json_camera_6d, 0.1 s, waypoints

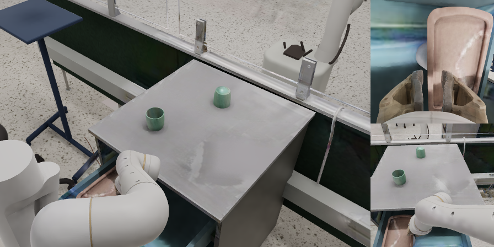R -213 258 1264, -31 51 80, -70 -69 17, 30. Camera 914, 0 -74 -67
{"arm": {"position": [-0.213, 0.258, 1.264], "rotation": [-0.640, 0.513, -0.573, -0.704, -0.690, 0.170], "gripper": 0.030}}

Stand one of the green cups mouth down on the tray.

{"arm": {"position": [-0.205, 0.225, 1.228], "rotation": [-0.645, 0.516, -0.563, -0.704, -0.687, 0.177], "gripper": 0.057}}
